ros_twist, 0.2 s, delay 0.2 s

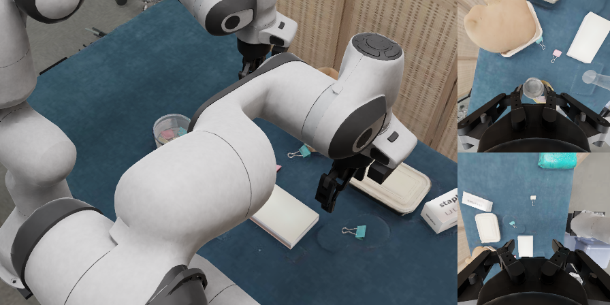R 330 -244 304, -2 -2 -100, -100 -3 2, 85. L 522 139 174, 2 1 -100, -92 -39 -2, 47. Camera -255 -526 1178, 45 43 -78, 69 -72 0

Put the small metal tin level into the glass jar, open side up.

right_twist: {linear: {x: 0.000, y: 0.000, z: 0.000}, angular: {x: 0.00, y: 0.00, z: 0.00}}
right_gripper: {position: 0.085}
left_twist: {linear: {x: -0.120, y: -0.048, z: 0.044}, angular: {x: -0.01, y: 0.02, z: 0.01}}
left_gripper: {position: 0.006}
